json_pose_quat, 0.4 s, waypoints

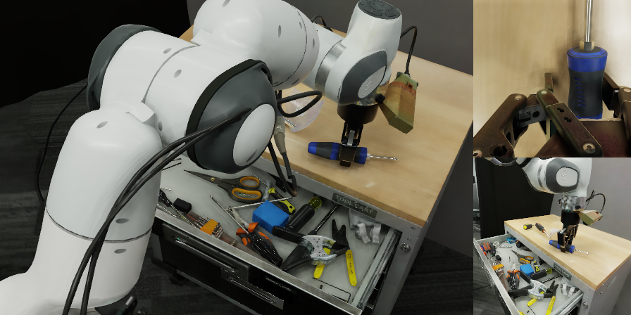R 656 -89 11, 0 0 -100, -96 -27 0, 50. Camera -143 -313 889, 57 35 -74, 52 -85 0
{"arm": {"position": [0.656, -0.089, 0.011], "rotation": [0.003, -0.797, 0.604, 0.000], "gripper": 0.050}}

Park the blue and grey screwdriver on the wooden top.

{"arm": {"position": [0.655, -0.088, 0.025], "rotation": [0.001, -0.797, 0.604, 0.001]}}
